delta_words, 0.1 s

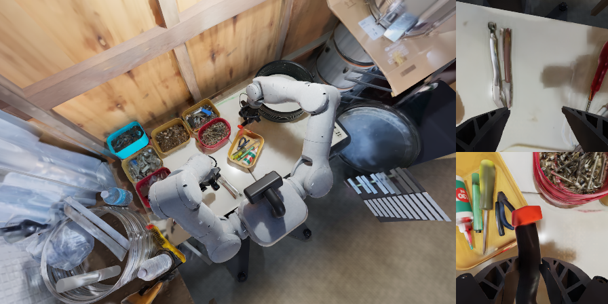R 111 1127 544, -15 98 -16, -57 5 82, 24. L -84 1123 192, 9 99 -10, -74 0 -67, 56. Camera 1258, 0 95 31, 100 0 0

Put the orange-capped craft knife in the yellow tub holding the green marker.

R right 4 up 3 near 33 tipnear 2 ccw 2 tipleft 1 close 24 L right 0 open 1
